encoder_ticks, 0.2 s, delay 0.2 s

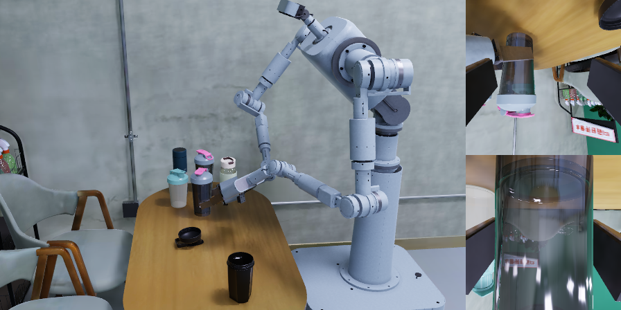R joints -8 87 -21 -66 -34 78 -57, 503 -156 73, 94 1 -35, 0 100 1, 77. L joints -134 -77 156 -103 20 42 149, 434 9 165, 54 -58 -61, 73 69 0, 88. Camera 590 1770 985, -10 -93 -34, -99 11 0
1952,3036,1813,1295,1662,2939,1395,77,518,1175,3823,881,2274,2526,3741,88

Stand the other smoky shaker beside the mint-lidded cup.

1920,2911,1910,1224,1672,3030,1408,35,518,1175,3823,881,2274,2526,3741,88
